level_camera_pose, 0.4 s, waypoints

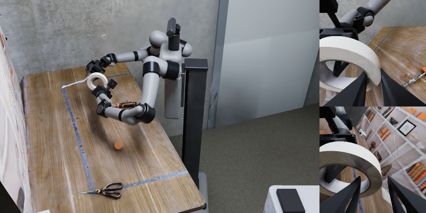R -396 1014 1779, -22 14 -97, -72 -69 6, 48. L -328 1075 1758, -7 14 99, 72 70 -5, 22. Base. Camera 1247, 0 56 83, 100 0 0
R401753695478514403428431506048 L418769690493514599572570495022 B500500500

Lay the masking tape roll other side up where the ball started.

R401753694478514403428431506005 L418769689493514599572569495012 B499500500
